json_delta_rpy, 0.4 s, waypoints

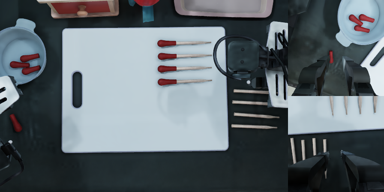R -47 -241 63, -4 21 -98, 100 -7 -6, 15. L -96 262 90, 0 0 -100, 46 -89 0, 23. Camera -129 -5 714, 7 -2 -100, -2 -100 2

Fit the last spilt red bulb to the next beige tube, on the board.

{"right": {"position": {"x": -30.1, "y": -16.5, "z": -16.3}, "rotation": {"roll": -4.0, "pitch": 0.5, "yaw": 0.1}}, "left": {"position": {"x": -34.8, "y": 1.0, "z": -36.0}, "rotation": {"roll": -6.7, "pitch": 4.0, "yaw": -0.2}}}
